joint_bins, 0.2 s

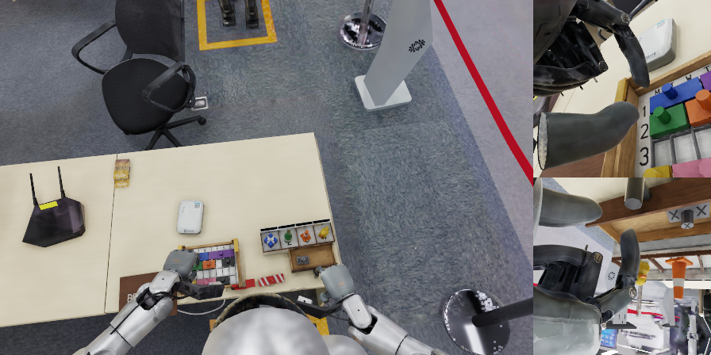R joints -3 -32 52 -91 67 -21 26, 305 -178 67, 27 11 -96, 79 55 29, 20, tips -43 150 33, -11 170 84, -19 120 31, -40 123 35, -59 115 34. L joints -15 36 -46 -101 -37 -19 29, 355 221 85, 6 3 -100, -97 25 -5, 20, tips 44 -120 84, 40 -148 118, 16 -111 61, -1 -116 67, -23 -112 66. Camera 35 -6 1305, 46 -1 -89, -6 -100 -2

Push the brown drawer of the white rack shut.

141 144 117 153 136 108 124 100 128 128 128 128 128 128 128 128 128 128 128 128 128 128 128 128 128 128 128 128 128 128 68 128 128 128 128 128 128 128 128 128 128 128 128 128 128 128
